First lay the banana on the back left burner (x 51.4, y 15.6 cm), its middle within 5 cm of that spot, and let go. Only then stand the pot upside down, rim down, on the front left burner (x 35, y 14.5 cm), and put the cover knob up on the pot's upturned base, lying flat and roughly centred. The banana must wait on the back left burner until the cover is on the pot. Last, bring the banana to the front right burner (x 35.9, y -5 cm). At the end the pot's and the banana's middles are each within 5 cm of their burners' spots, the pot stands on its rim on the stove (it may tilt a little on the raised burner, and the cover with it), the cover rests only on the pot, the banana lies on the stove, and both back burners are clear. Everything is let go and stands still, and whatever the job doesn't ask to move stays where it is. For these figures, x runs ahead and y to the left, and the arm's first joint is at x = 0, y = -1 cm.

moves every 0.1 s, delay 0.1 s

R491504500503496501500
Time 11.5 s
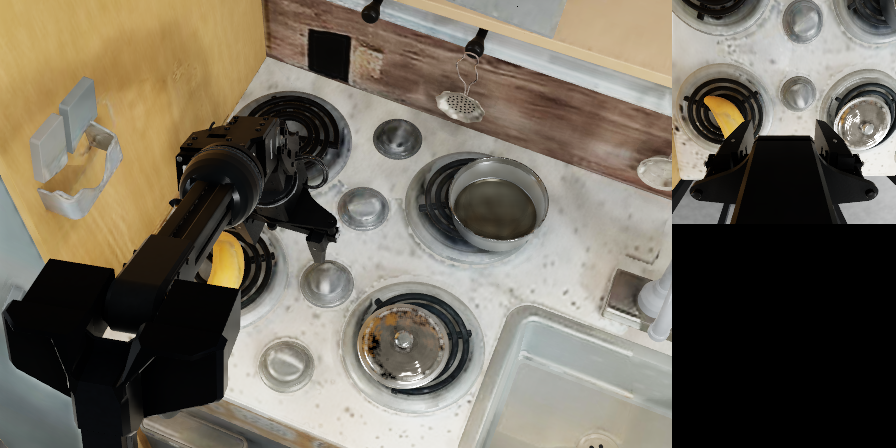C559 R489696357513599508408509538056

R479506502505490503500
R468510501506486503500
R461510503509484502500
R462509502509484502500
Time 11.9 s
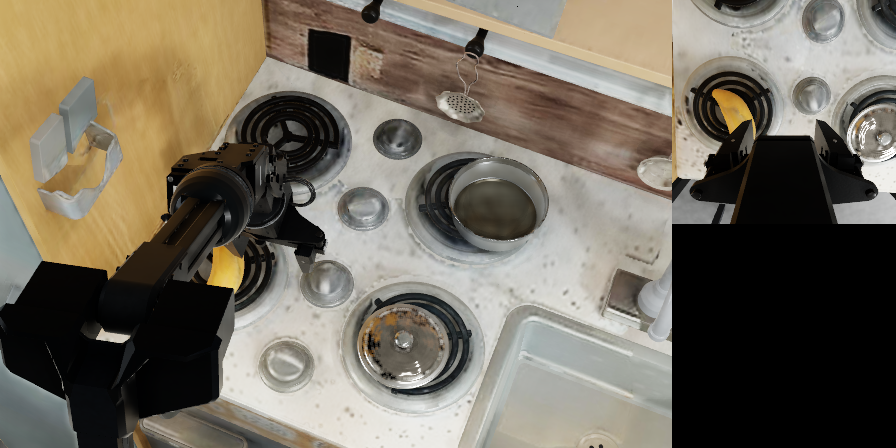C559 R485701356510598516404505528056

R466507501507486503500
R479502502504492502500
R488499502502497501500
R492497503
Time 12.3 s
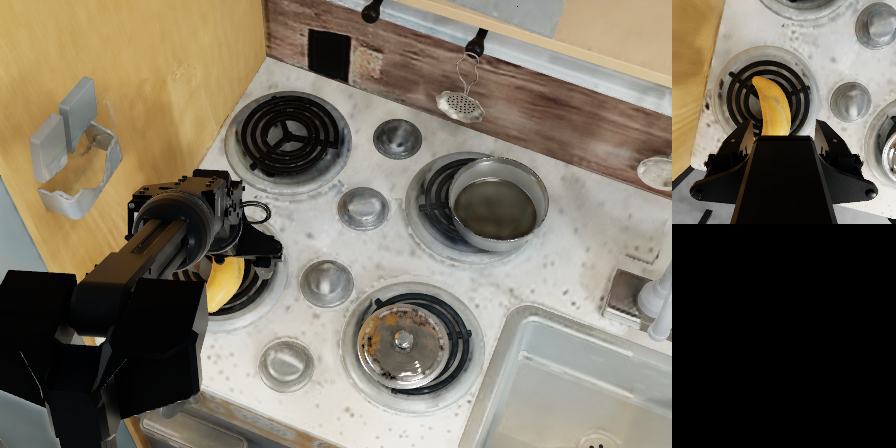C559 R477705356505597524401501515056

R493497502
R494497503
R494497503
R495498502
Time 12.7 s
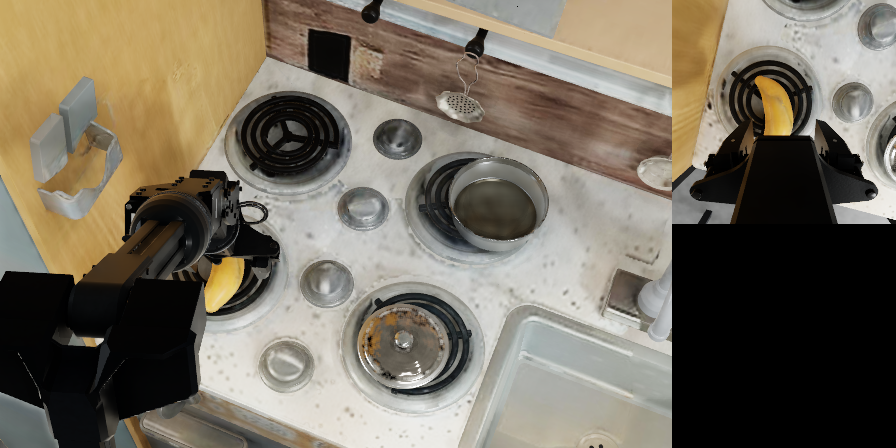C559 R476705356505597525401501514056

R497498502
R498499501
hold
hold
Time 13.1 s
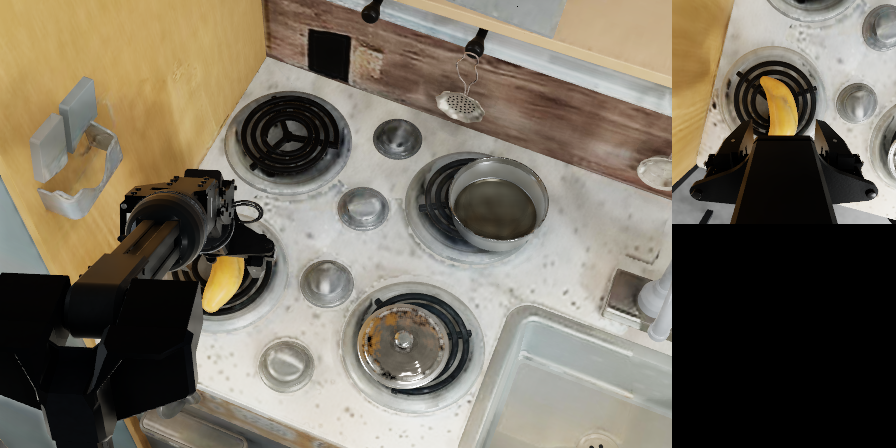C559 R475704356504597525401501514056

hold
R500504501
R500508502
R500513502
R500516503
R500518503
R500518504
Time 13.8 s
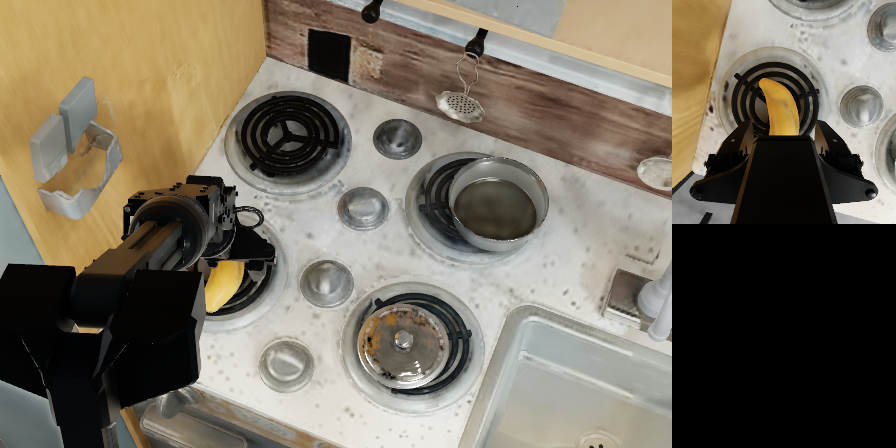C559 R475708357504597525401501514056

R500515504
R500513503
R501508501499501500460
R500504501499500500460
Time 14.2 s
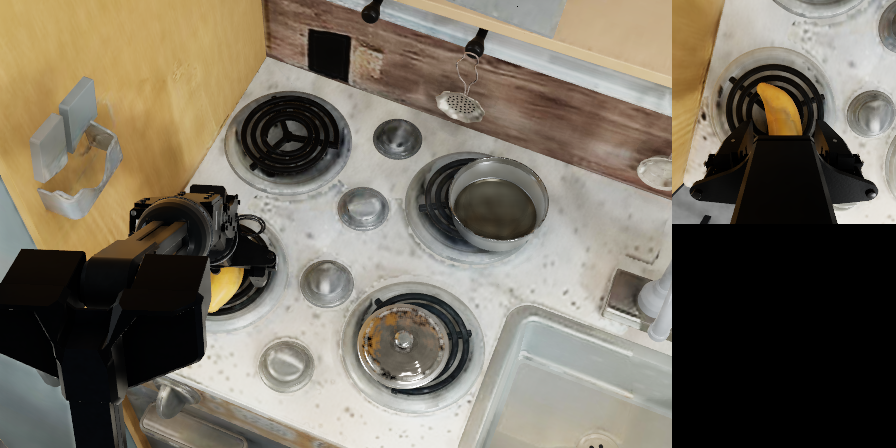C559 R475713358504597525401501514049

R500502501500500500460
R500503500500500500469
R501502500500500500469
R501501501500501500469
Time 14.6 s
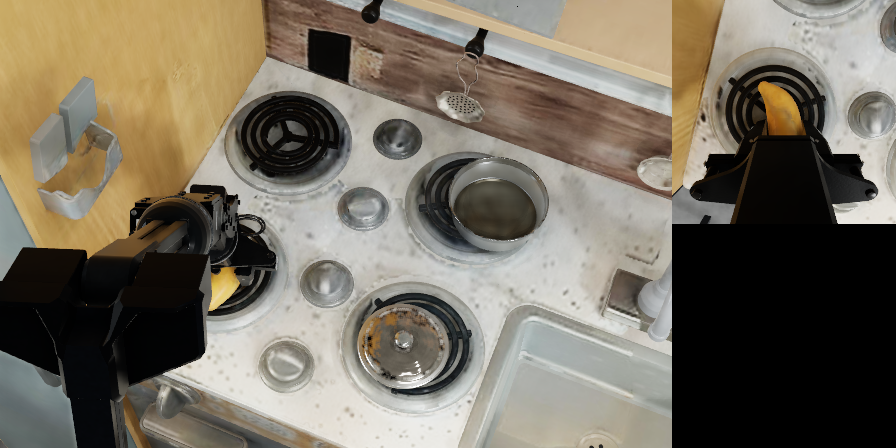C559 R475713358504597525401501513032

R500502500
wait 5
R502494502
R504486505
R510480519500498500490
R516478532500497500490
R520484544501497500490
